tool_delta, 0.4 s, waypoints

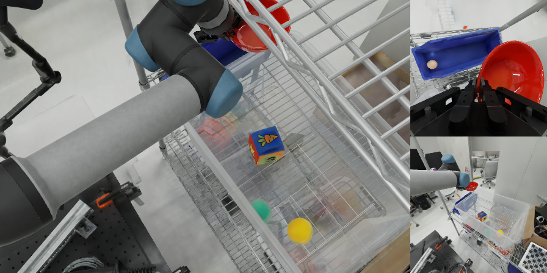R 53 742 561, 28 90 32, 86 -38 33, 5. Camera 1080, 0 93 38, 100 0 0

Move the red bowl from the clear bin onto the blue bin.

R589472502505509478495
